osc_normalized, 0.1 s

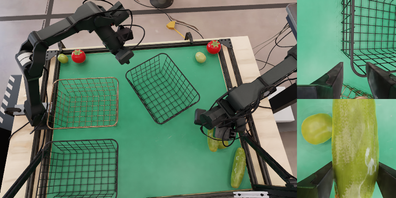R -113 -288 85, -16 2 -99, 27 96 -2, 44. L 184 57 175, -23 -38 -90, -80 -44 39, 25. Camera -278 -10 867, 37 -2 -93, -8 -100 -1

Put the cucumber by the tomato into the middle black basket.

[0.000, 0.000, 0.130, 0.000, 0.000, 0.000, 1.00, 0.000, 0.000, 0.000, 0.000, 0.000, 0.000, 0.41]
